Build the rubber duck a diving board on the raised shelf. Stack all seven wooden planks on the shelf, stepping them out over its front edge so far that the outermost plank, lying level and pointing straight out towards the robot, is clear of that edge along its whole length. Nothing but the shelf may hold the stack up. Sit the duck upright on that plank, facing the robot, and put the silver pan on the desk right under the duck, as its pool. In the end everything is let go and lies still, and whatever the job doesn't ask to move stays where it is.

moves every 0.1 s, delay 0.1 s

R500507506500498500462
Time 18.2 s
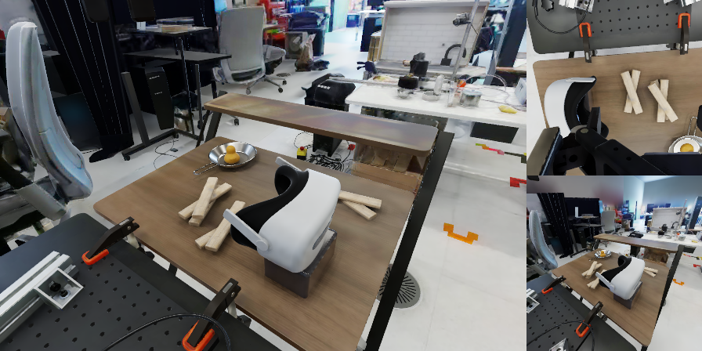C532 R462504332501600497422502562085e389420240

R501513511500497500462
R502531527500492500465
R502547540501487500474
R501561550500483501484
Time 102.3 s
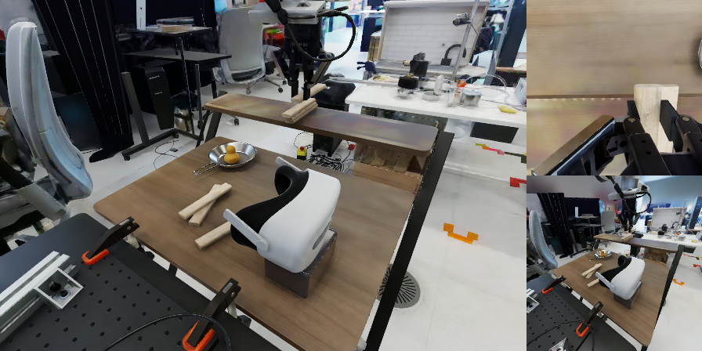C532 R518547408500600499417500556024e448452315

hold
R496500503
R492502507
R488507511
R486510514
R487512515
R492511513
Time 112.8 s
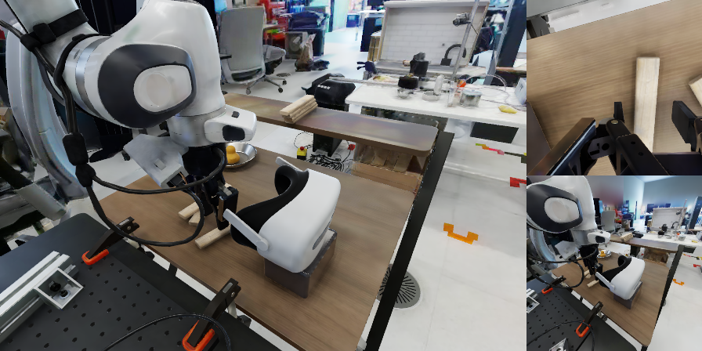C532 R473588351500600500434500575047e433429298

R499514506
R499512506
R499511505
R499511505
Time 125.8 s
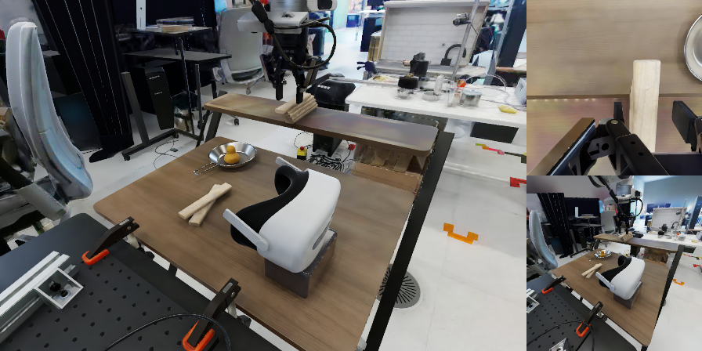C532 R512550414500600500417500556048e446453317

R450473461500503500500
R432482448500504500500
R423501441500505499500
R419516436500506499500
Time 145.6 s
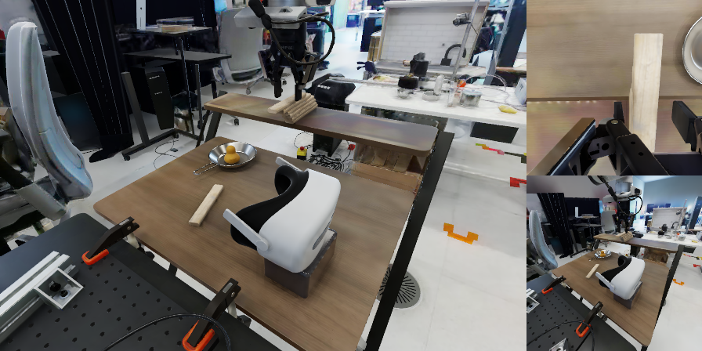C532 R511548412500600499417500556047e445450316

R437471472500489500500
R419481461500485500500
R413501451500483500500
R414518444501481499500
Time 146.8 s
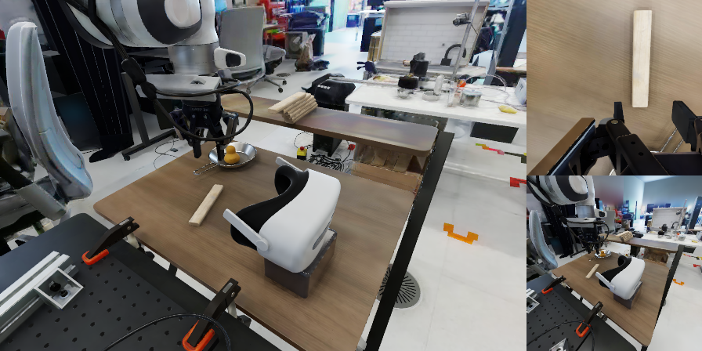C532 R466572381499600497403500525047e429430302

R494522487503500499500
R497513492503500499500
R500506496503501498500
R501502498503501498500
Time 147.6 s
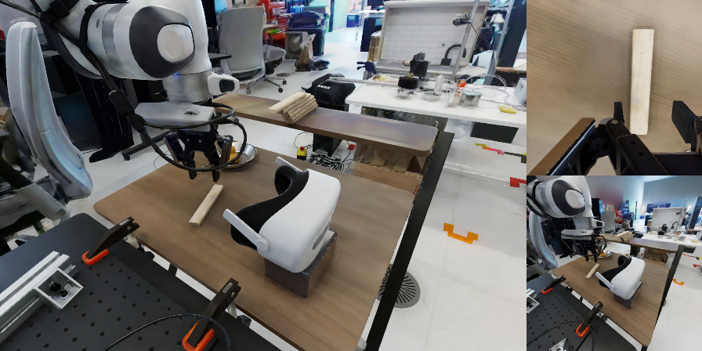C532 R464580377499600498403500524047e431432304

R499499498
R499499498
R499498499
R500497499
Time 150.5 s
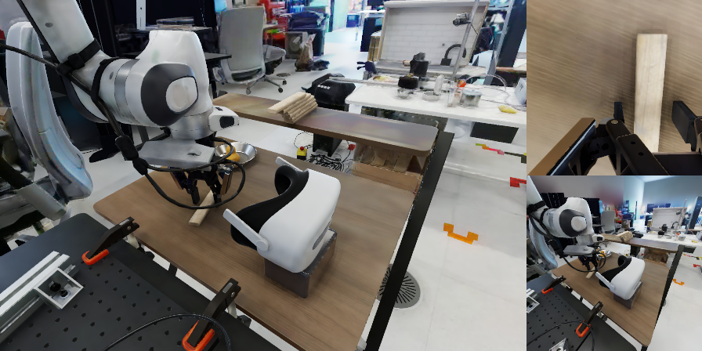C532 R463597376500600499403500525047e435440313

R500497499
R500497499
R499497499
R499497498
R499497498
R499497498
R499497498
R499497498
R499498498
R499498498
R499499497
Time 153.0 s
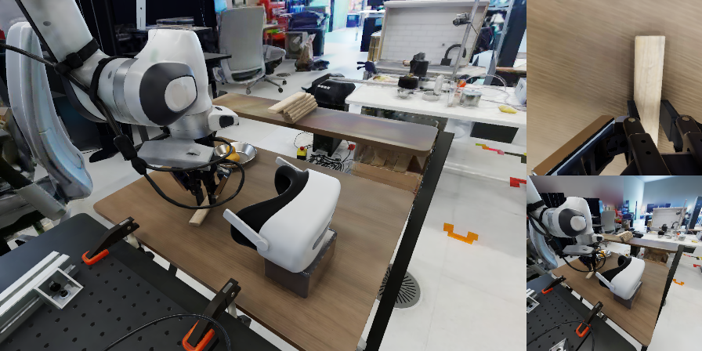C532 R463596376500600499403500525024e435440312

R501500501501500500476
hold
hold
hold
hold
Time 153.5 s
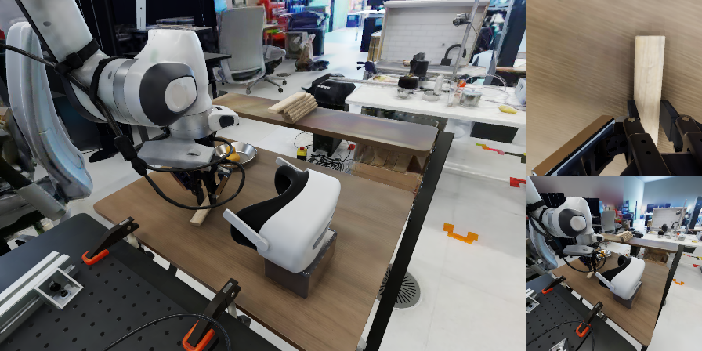C532 R463596376501600500403500525024e435440312

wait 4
R499492501
R499484501
R502463503500501501490
R505444505499502501490
R511428508498506501490
R514419512498508501490
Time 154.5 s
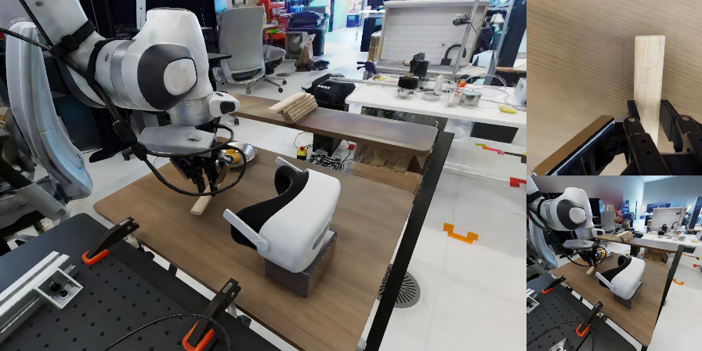C532 R465587378501600501403501526024e433436308

R515417516498510502490
R515419519499512502490
R517423521499513502490
R520427522499513503490
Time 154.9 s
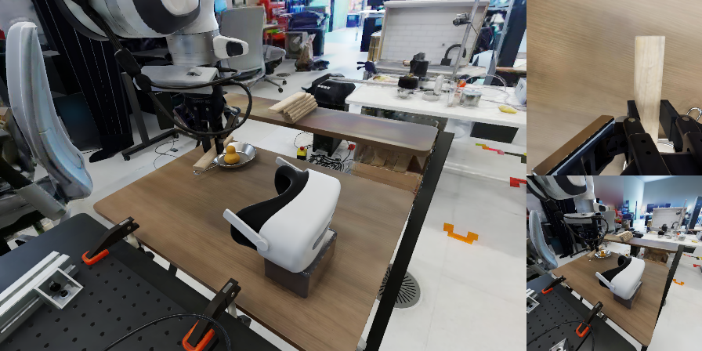C532 R471562382502600501406502534024e427427297

R532435522498513503490
R543442523498513503490
R556459522499513503490
R564474522499513503490
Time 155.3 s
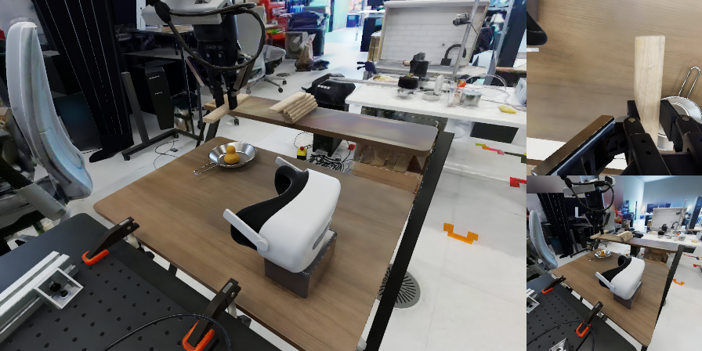C532 R481541387503600501410502544024e426424293

R563493520499511504490
R560506520498510504490
R548514520498507504490
R538515519498504504490
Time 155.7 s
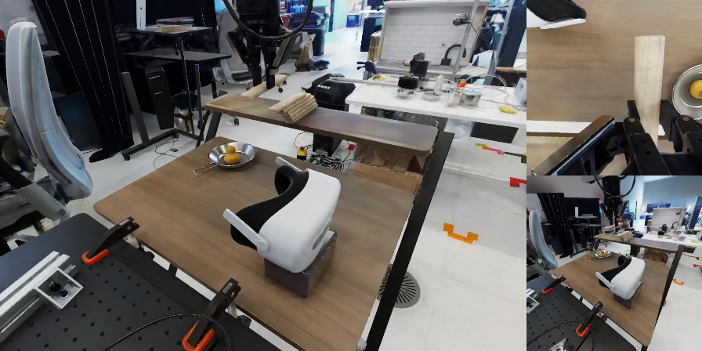C532 R500535389503600502416502554024e432428296

R525512518498502504490
R515508515499501503490
R508505513499500503490
R503504510499500503490
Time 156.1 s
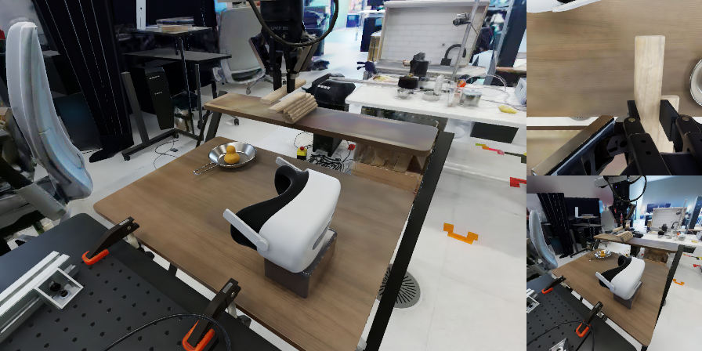C532 R508538391503600501417502556024e437432300

R501503509499500503490
R500504508499500503490
R500504508499500503490
R500505507499500503490
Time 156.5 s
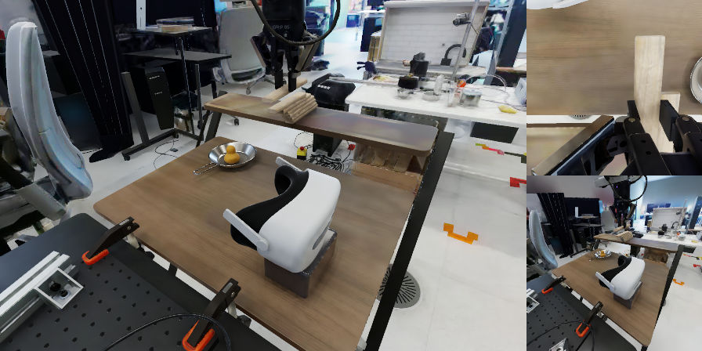C532 R508537392502600501418502557024e438433301

R501504507
R501503506
R500501505
R499499503
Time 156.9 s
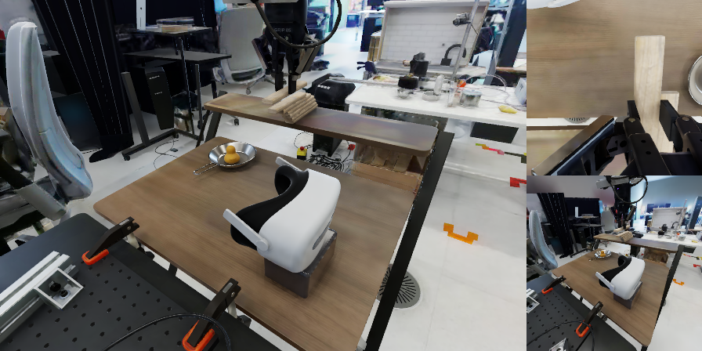C532 R508539393500600500418500557024e439434303

hold
R499498499
R500499498
R500500497
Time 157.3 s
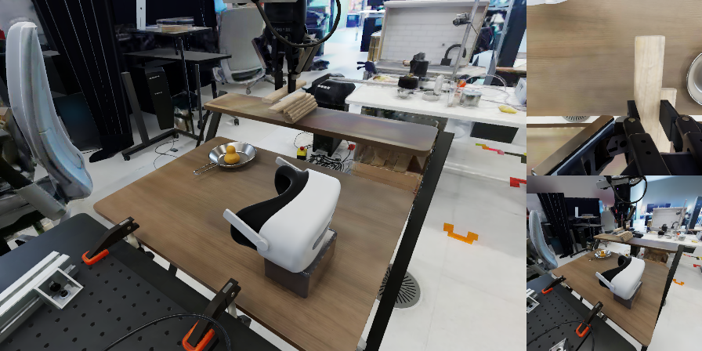C532 R508539394500600500417500556023e439435303

R499500498
R499500498
R498500498
R498500498
R498500498
R498500498
R498500498
R498500498
R499499499
hold
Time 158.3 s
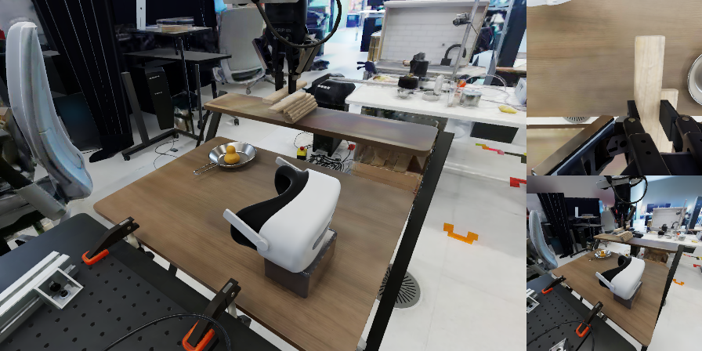C532 R509539394500600500417500556023e439435303

R499498499
hold
hold
hold
hold
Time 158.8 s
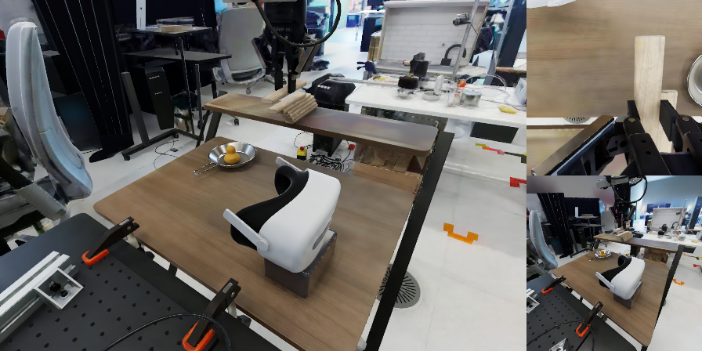C532 R508538393500600500417500556023e439435303

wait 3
R497503505
R493505508
R489509512
R487512515
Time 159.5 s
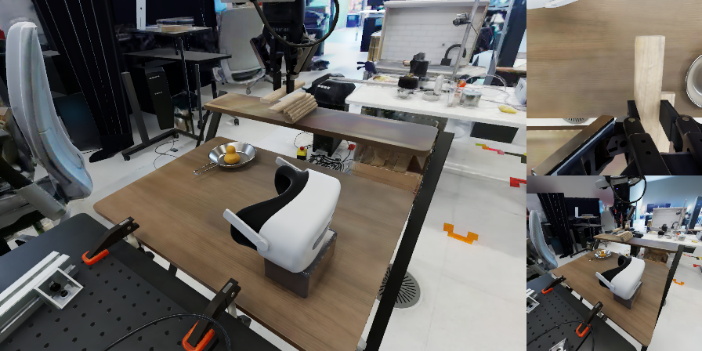C532 R507539394500600500417500556023e438435303

R488514516
R492513514
R496514512
R500514510
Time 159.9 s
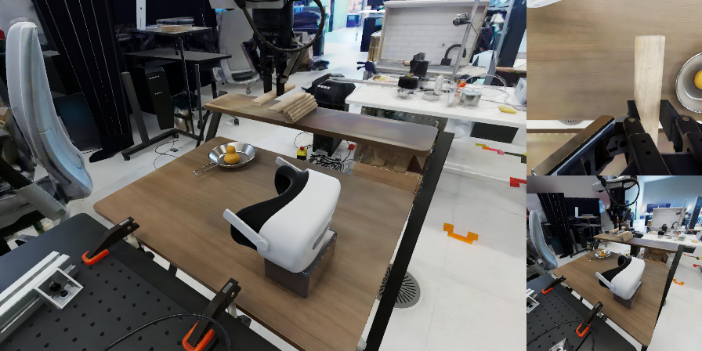C532 R502541396499600500416500555023e437435304

R501515509
R501516509
R501515509
R502514508
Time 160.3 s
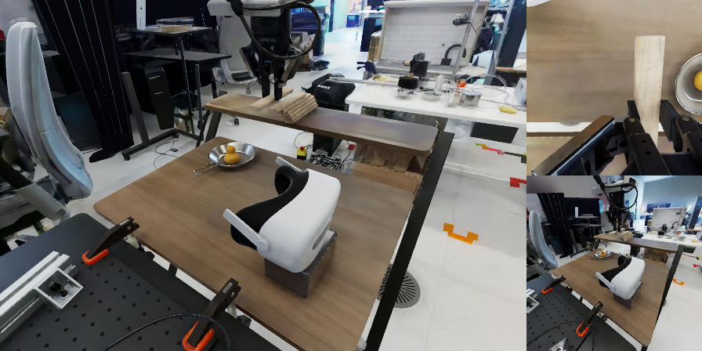C532 R502543397499600500417500555023e438435305

R502512508
R503510507
R503508507
R503507507
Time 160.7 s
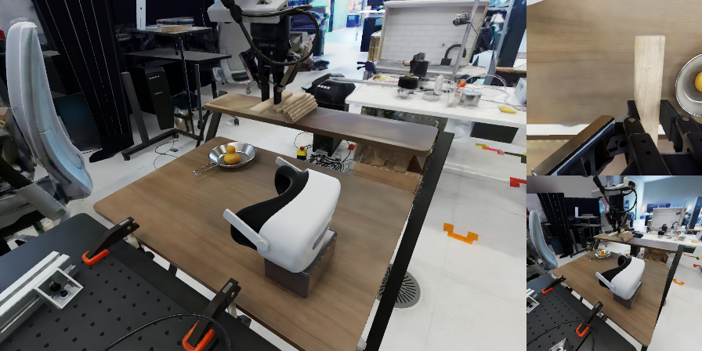C532 R501545397499600500417499555023e438436305

R503506507
R503506507
R503506506
R503504505
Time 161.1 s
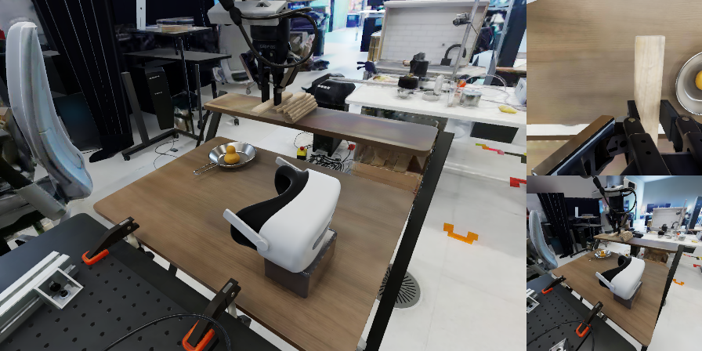C532 R501547398500600500417499556023e438436306

R503502504
R503499503
R503498502
R503498501
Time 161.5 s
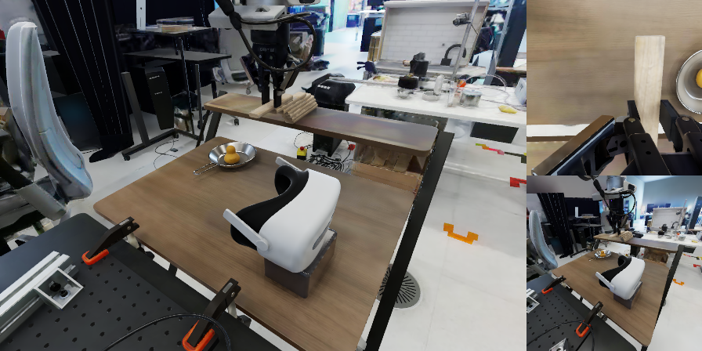C532 R501547399500600501418499557023e438437307

R502499499
hold
R500500498
R500500498
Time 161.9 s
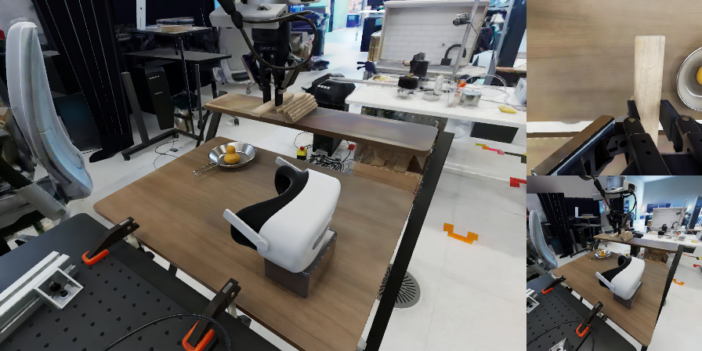C532 R502547399500600501418500557023e439437307

R499500498
hold
hold
hold
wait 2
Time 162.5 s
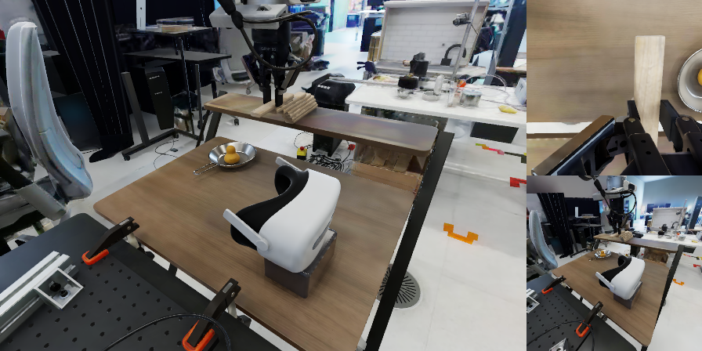C532 R502547399500600500417500556023e439437307

hold
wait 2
R500499500500500500536
R500499500500500500536
R500499500500500500536
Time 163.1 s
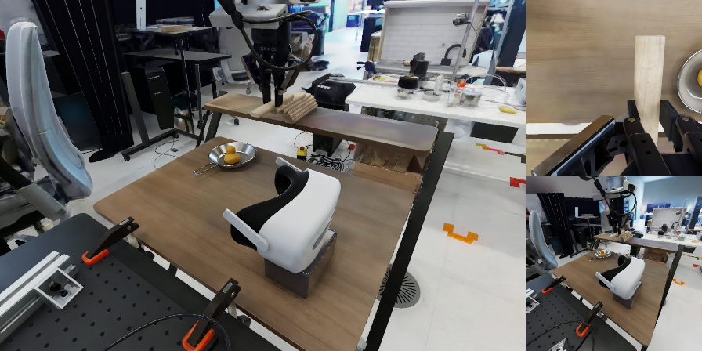C532 R502547399500600500417500556031e439437307

R500499500500500500528
R500500500500500500519
R500500499500500500510
hold
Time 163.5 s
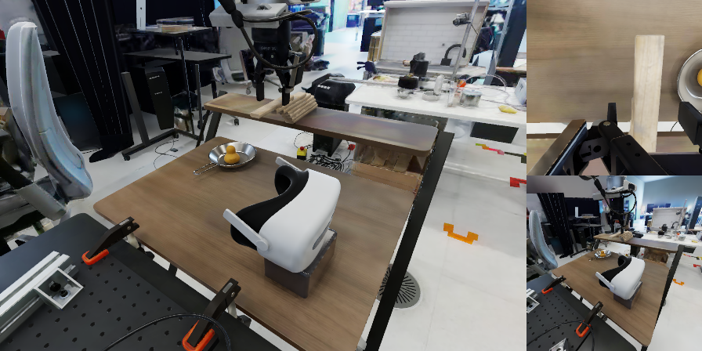C532 R502547399500600500417500556059e439437307

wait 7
R500491500
R499482500
R491472507500508501500
R483464515499517501500
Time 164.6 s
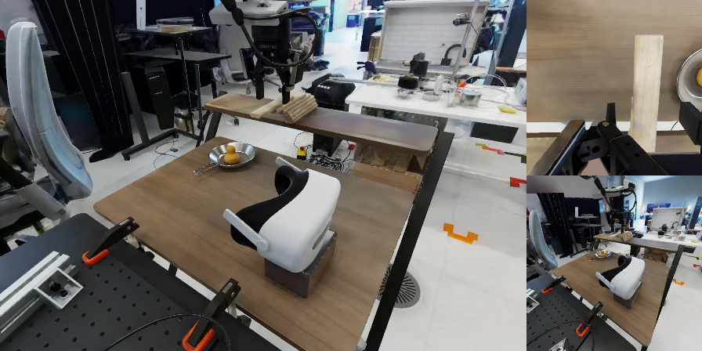C532 R502544399500600500419500558059e438437307

R476471520499527501500
R473481523499534502500
R473493523499539502500
R476500522499541503500
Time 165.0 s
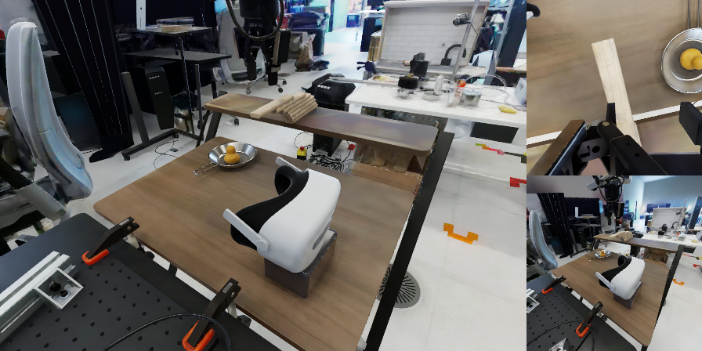C532 R496537404499600498436501577059e435436307

R478505523500543504500
R480510525500543504500
R481515525500543505500
R482519524501543505500
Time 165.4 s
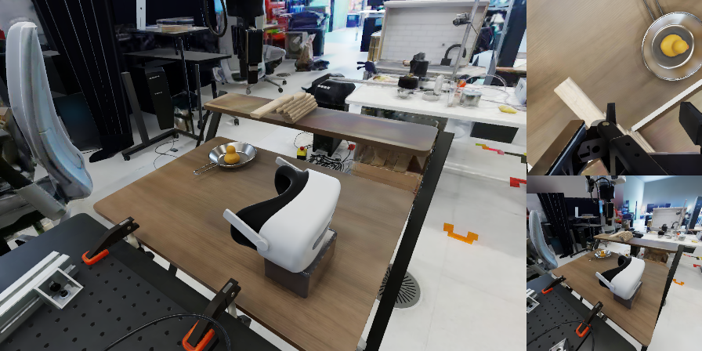C532 R488537409497600498475501597059e433437310

R483522523501543505500
R485524523502543504500
R487525523503544503500
R488527523503544503500
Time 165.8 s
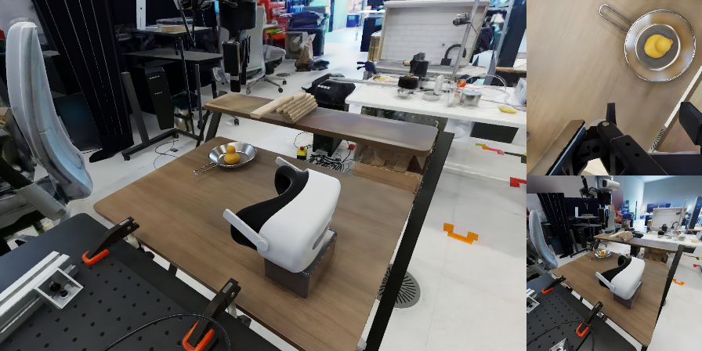C532 R482544414492600500524502597059e432440314

R489529520504544502500
R490530518504544502500
R490531515504544502500
R490531513504544502500
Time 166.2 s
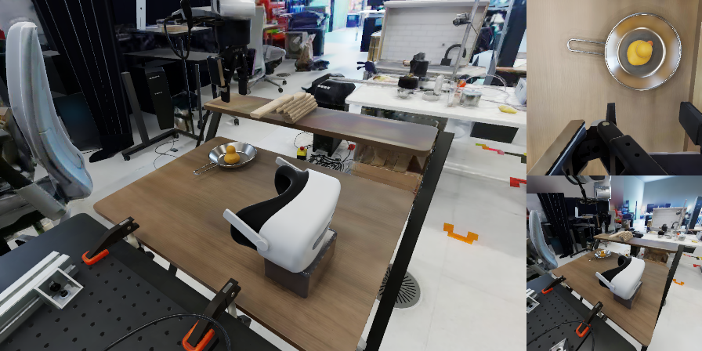C532 R479551418491600504560502580059e430442317

R491531512505544502500
R492531511505544501500
R493530510505543501500
R493529509505542500500
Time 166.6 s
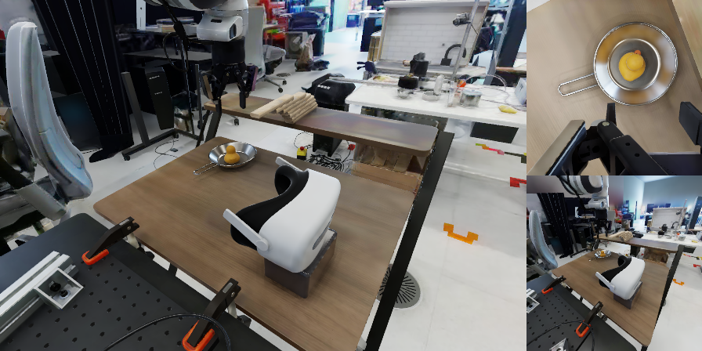C532 R476559422493599510588501547059e427445320

R494528508505539500500
R495526508505535500500
R495527508504526499500
R496527508504518499500
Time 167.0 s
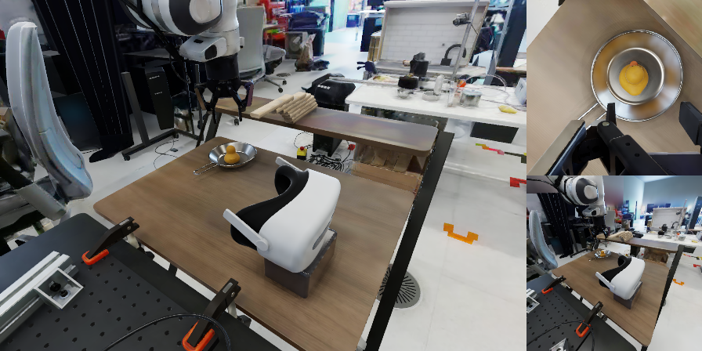C532 R473568424497599514599501512059e424447323

R498522507503511499500
R500516505503507499500
R503509504503505499500
R504503504503503499500
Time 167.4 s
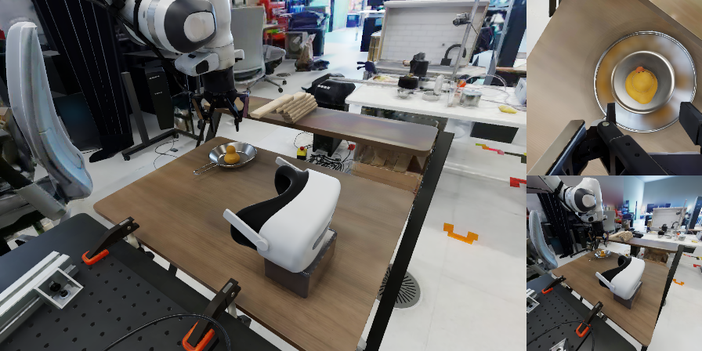C532 R470574425499599515600501501059e422450326

R504501504503503499500
R504501504503502499500
R504501504503502499500
R504501504503502499500
R503501503
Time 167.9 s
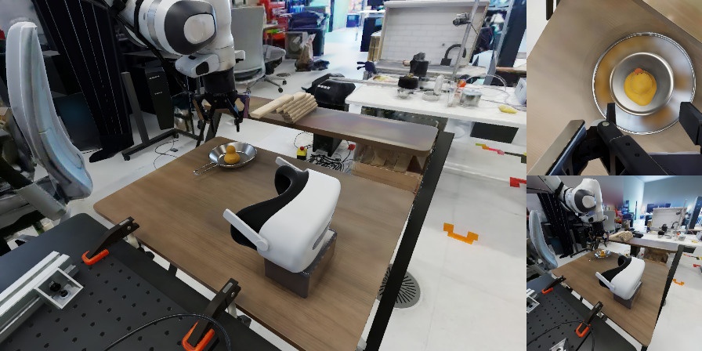C532 R471574426500599516600501499059e422450326

R501502501
hold
hold
hold
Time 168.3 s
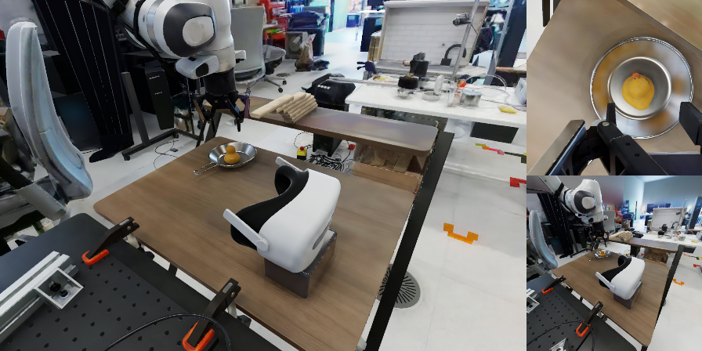C532 R471574427501598517600500498059e421451327

hold
hold
hold
hold
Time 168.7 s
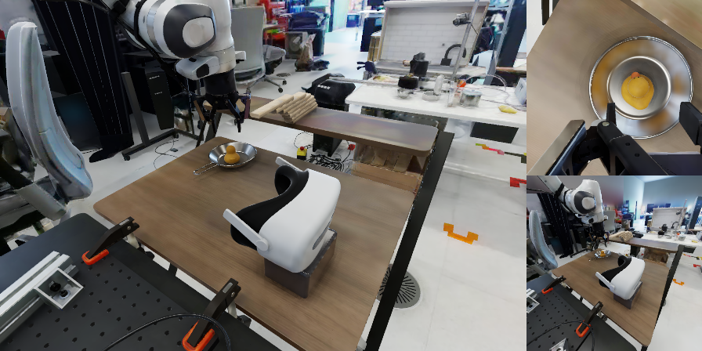C532 R471575426501598517600500499059e421451327

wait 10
R500506500
R500513500
R500527501
R500537503
R501535504
R503536506
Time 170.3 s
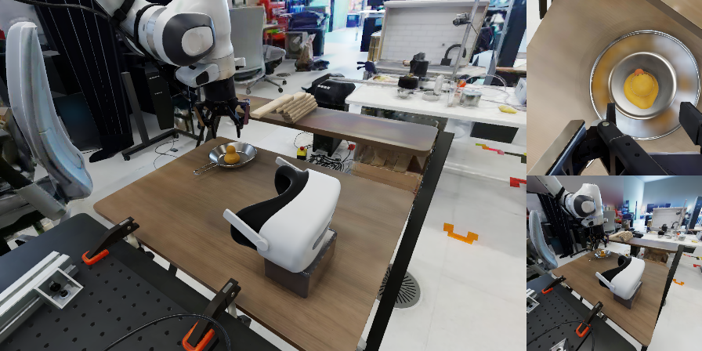C532 R471580425500599517600500499059e421452328

R505532508
R505528510
R506524512
R506521513
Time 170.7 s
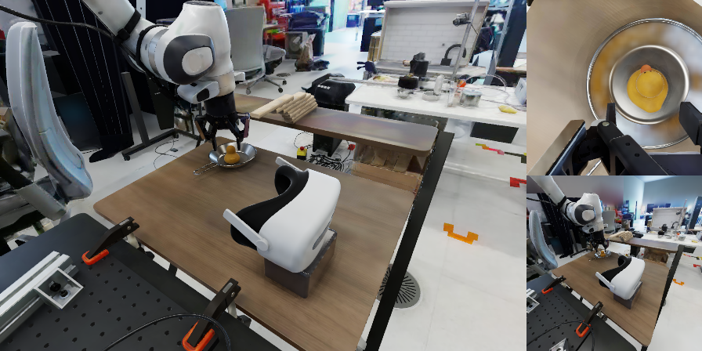C532 R470588424501599516600499499059e422456330

R506519513
R505518513
R505518512
R505517512
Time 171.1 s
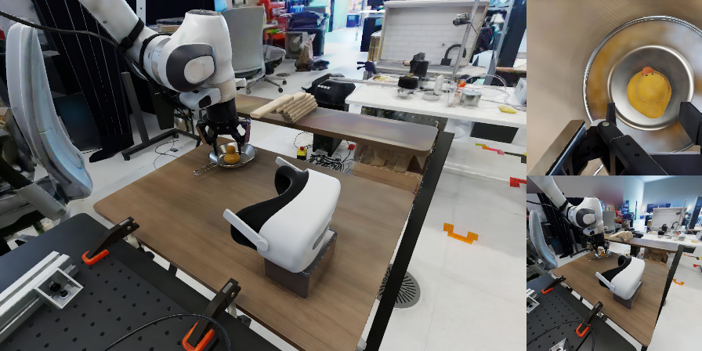C532 R471591424501599516600499499059e422459331

R505516512
R505515512
R505513512
R504511511
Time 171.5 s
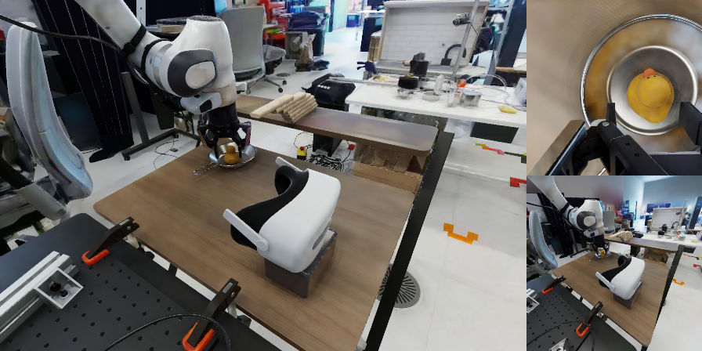C532 R471594424501599516600499499059e423460332

R504509511
R504508511
R504508511
R504508510
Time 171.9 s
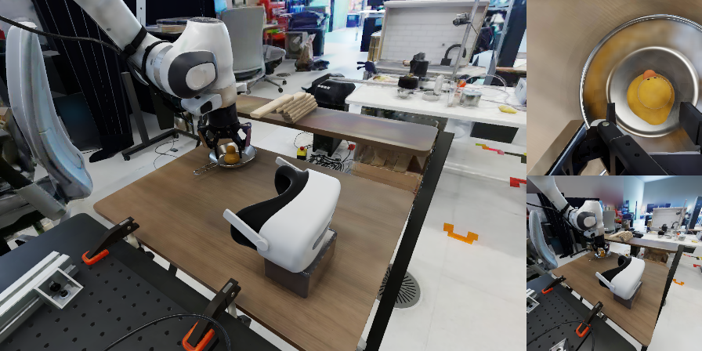C532 R471594425501599516600499499059e423461333

R504507509
R503505507
R501503504
R500500502
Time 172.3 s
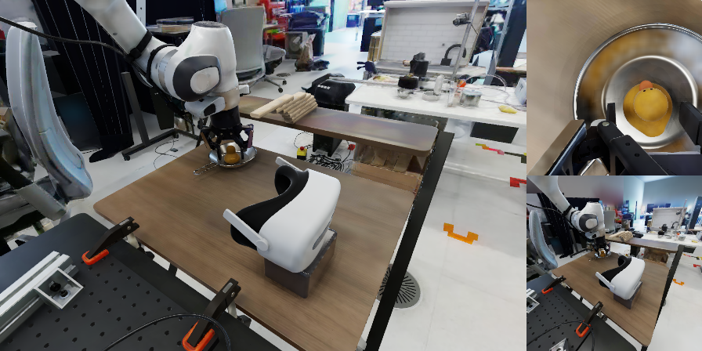C532 R472596427501598517600500499059e425464333

hold
R498498499
R498498498
R498499497
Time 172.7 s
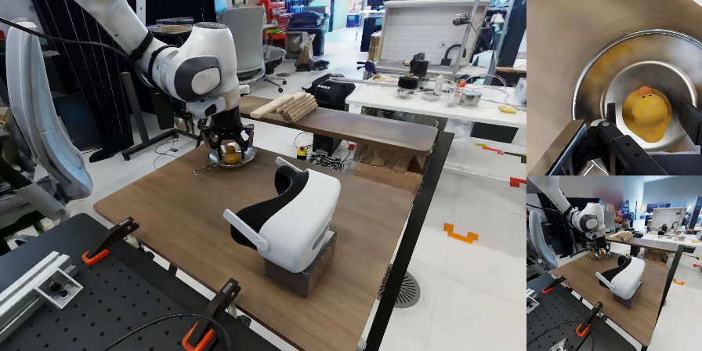C532 R472596428501598518600500499059e425465334

R499499497
R499499497
R499499497
R499499497
R499499497
R499499497
R499499498
R499498498
R500498498
R500498498
R500498498
R500498498500500500460
R500498498500500500460
R500499498499500500460
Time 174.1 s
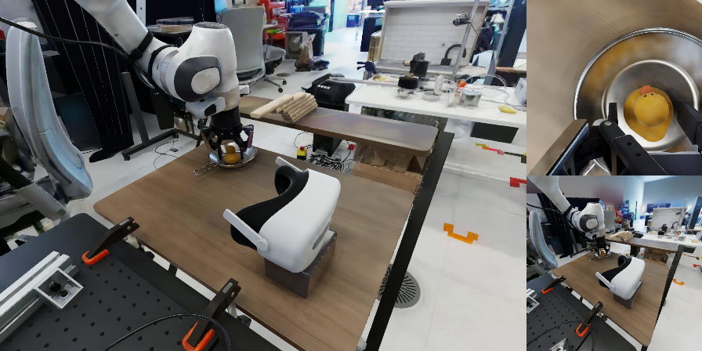C532 R472596428500598518600500499052e425464334

R500499499499500500460
R500500499500500500462
R500501500500500500464
R500501500500500500464
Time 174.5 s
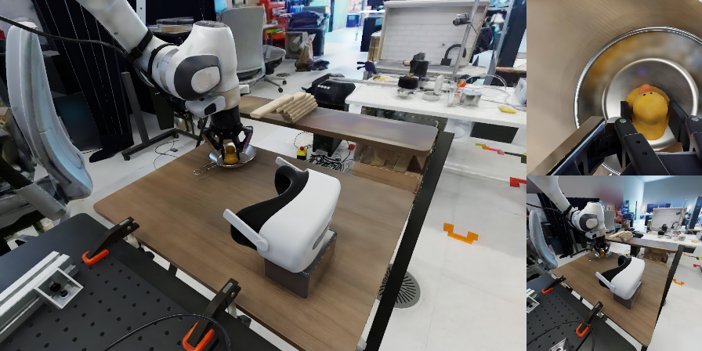C532 R472596427500599517600500499036e425464333

R500501500500500500464
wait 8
R500494500
R499487498
R497468496
R495450492
R494429491
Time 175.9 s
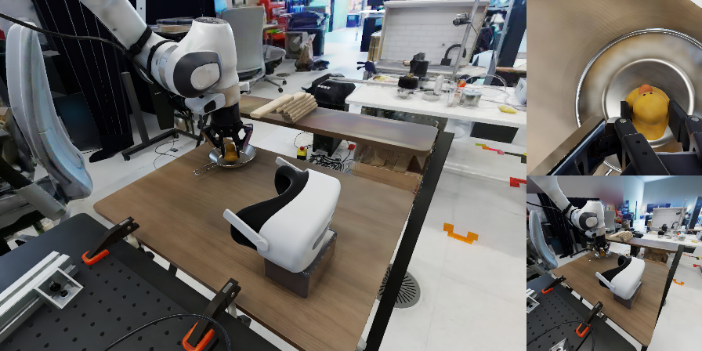C532 R472593427500598518600500499036e424461332

R493415491
R494412490499493499490
R495415489498488499490
R498434487498477498490
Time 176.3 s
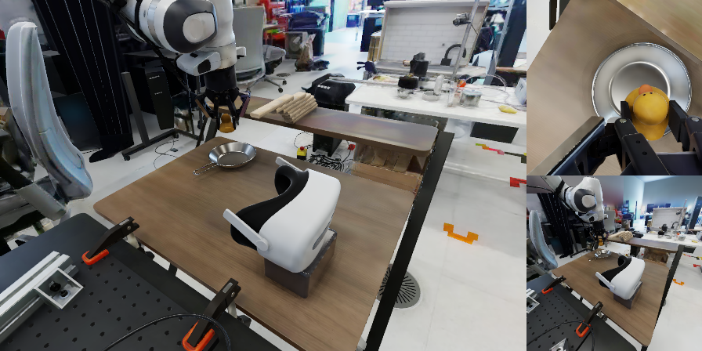C532 R471569428498598519600501502036e422449325

R502451487498468498490
R506465488498462498490
R510472489499460498490
R514474491499458498490
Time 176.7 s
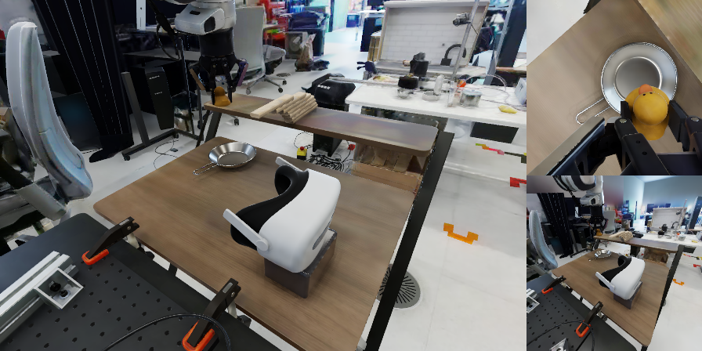C532 R471552424492598516592501538036e423440317

R517472493500458498490
R521473494500458498490
R523475493500458498490
R527479492499458498490
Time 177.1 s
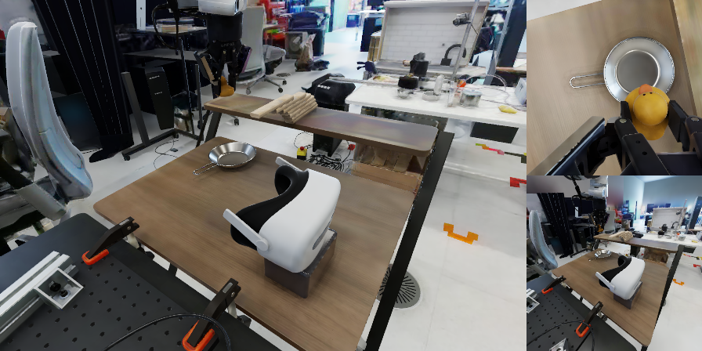C532 R474545420486598513571501570036e427439314

R529482491499458498490
R532487491499458498490
R534492491500458498490
R536497492499458498490
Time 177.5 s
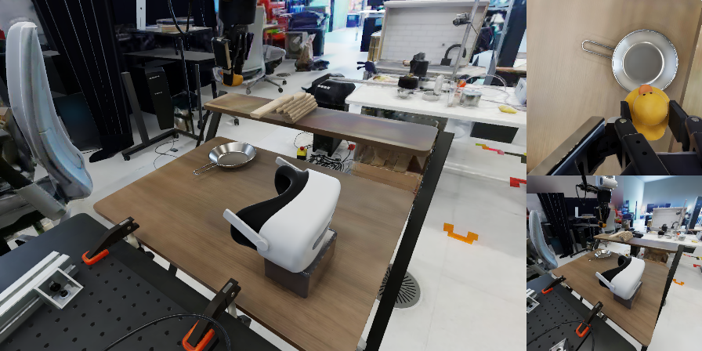C532 R481538415481598506529500596036e432439313

R537501492499458497490
R538503493499458497490
R539504493499458497490
R539504493499459498490
